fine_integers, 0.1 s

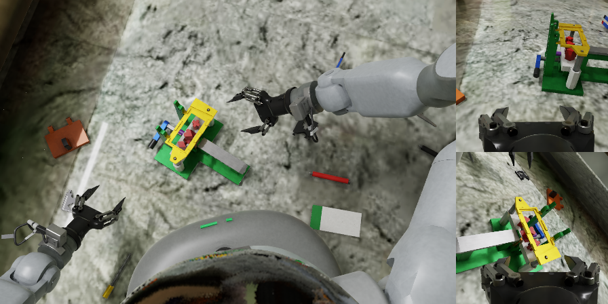R 462 -98 214, 17 74 -64, 80 28 54, 89. L 341 284 124, 63 -49 -60, -58 -81 5, 83. Camera 115 -5 1261, 24 -5 -97, -20 -98 0
46173,-9754,21410,-12955,-23155,-11848,8881,34087,28423,12445,24434,-7535,11882,8333

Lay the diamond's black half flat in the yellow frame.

46714,-9546,20281,-12516,-22819,-12403,8914,33394,32115,11535,25079,-7528,11317,7898
